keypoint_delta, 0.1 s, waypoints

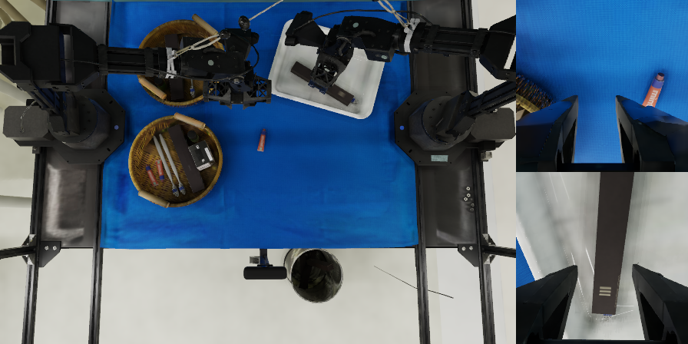R 176 864 356, -3 100 0, 49 1 87, 38. L -45 847 274, -2 100 0, 100 2 -2, 25. Camera 958, 1 99 12, 100 -1 0

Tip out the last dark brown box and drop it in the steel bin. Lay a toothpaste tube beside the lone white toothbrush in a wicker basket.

R493514510503502495510500501 L533499462509499499500501505
